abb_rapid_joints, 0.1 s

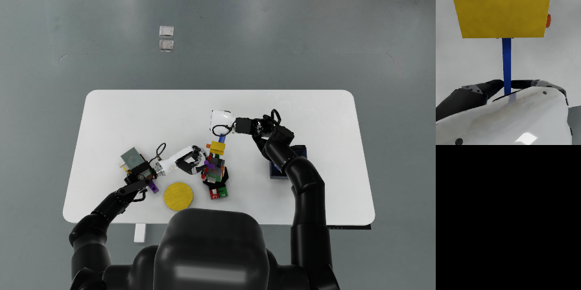R joints 83 -3 -21 33 -115 -11 29, 550 -52 131, 20 -4 -98, 28 96 1, 7, tips -20 121 199, -21 156 219, -32 110 174, -53 115 167, -72 125 156. L joints -35 12 -34 -51 62 -20 -30, 398 9 178, -32 -93 16, 94 -34 -6, 13, tips 30 117 189, 33 168 199, 39 126 149, 60 131 142, 82 135 135. Camera 15 -40 1221, 40 1 -92, -2 -100 -2
T_ROB_R: MoveAbsJ [82.7,-3.3,-20.7,33.4,-115.5,-11.4,28.6], vmax, fine, tool0;
T_ROB_R: g_MoveTo 6.7;
T_ROB_R: Set_thumb [-19.8,120.9,198.5];
T_ROB_R: Set_index [-20.6,156.2,218.9];
T_ROB_R: Set_middle [-31.6,109.7,174.1];
T_ROB_R: Set_ring [-52.9,115.2,167.2];
T_ROB_R: Set_little [-72.0,125.0,156.4];
T_ROB_L: MoveAbsJ [-34.8,12.1,-34.4,-50.8,62.2,-20.4,-30.1], vmax, fine, tool0;
T_ROB_L: g_MoveTo 12.6;
T_ROB_L: Set_thumb [30.3,117.3,189.4];
T_ROB_L: Set_index [32.8,167.7,199.0];
T_ROB_L: Set_middle [38.7,126.3,148.5];
T_ROB_L: Set_ring [60.3,130.7,141.8];
T_ROB_L: Set_little [81.5,134.5,135.4];

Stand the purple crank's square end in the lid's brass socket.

T_ROB_R: g_MoveTo 0.0;
T_ROB_R: Set_thumb [-19.6,120.1,199.0];
T_ROB_R: Set_index [-20.7,155.9,218.9];
T_ROB_R: Set_middle [-31.6,109.7,174.0];
T_ROB_R: Set_ring [-52.9,115.2,167.1];
T_ROB_L: MoveAbsJ [-35.2,12.2,-34.2,-50.7,62.4,-20.9,-29.9], vmax, fine, tool0;
T_ROB_L: g_MoveTo 19.4;
T_ROB_L: Set_thumb [30.3,117.1,189.4];
T_ROB_L: Set_index [32.8,168.6,199.2];
